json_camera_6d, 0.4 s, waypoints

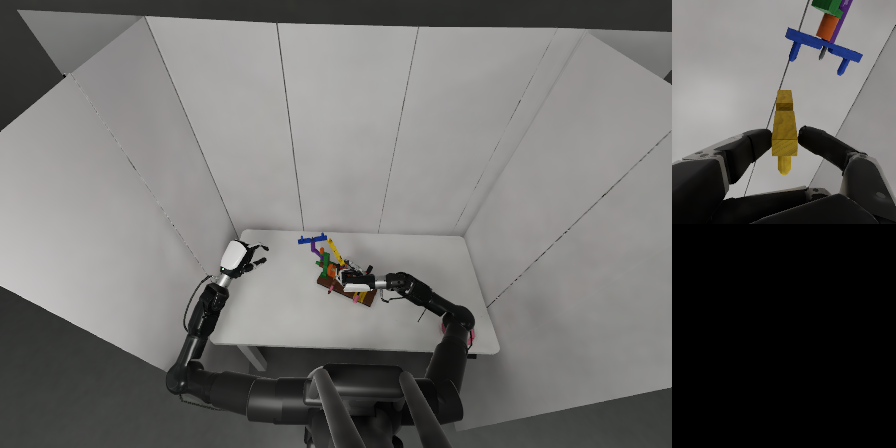R 23 151 1084, -44 -74 50, -87 50 -3, 18, tips -7 131 175, -5 170 176, -9 119 109, -35 125 113, -59 129 105. L -261 111 1032, 66 2 75, 26 -95 -20, 26, tips 8 125 180, 8 174 178, 12 121 112, 39 124 115, 64 129 106. Camera 1200, 1 -64 -77
{"right": {"position": [0.023, 0.151, 1.084], "rotation": [0.231, 0.445, 0.865, -0.866, 0.500, -0.026], "gripper": 0.018, "thumb": [-0.007, 0.131, 0.175], "index": [-0.005, 0.170, 0.176], "middle": [-0.009, 0.119, 0.109], "ring": [-0.035, 0.125, 0.113], "little": [-0.059, 0.129, 0.105]}, "left": {"position": [-0.261, 0.111, 1.032], "rotation": [-0.709, -0.323, 0.627, 0.257, -0.946, -0.197], "gripper": 0.026, "thumb": [0.008, 0.125, 0.180], "index": [0.008, 0.174, 0.178], "middle": [0.012, 0.121, 0.112], "ring": [0.039, 0.124, 0.115], "little": [0.064, 0.129, 0.106]}}

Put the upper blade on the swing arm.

{"right": {"position": [-0.017, 0.121, 1.104], "rotation": [0.153, 0.530, 0.834, -0.920, 0.386, -0.076], "gripper": 0.000, "thumb": [-0.007, 0.130, 0.175], "index": [-0.005, 0.170, 0.176], "middle": [-0.009, 0.119, 0.108], "ring": [-0.035, 0.125, 0.113], "little": [-0.059, 0.129, 0.105]}, "left": {"position": [-0.261, 0.111, 1.032], "rotation": [-0.709, -0.324, 0.627, 0.258, -0.946, -0.197], "gripper": 0.032, "thumb": [0.008, 0.125, 0.180], "index": [0.008, 0.173, 0.178], "middle": [0.012, 0.121, 0.112], "ring": [0.039, 0.124, 0.115], "little": [0.064, 0.129, 0.106]}}
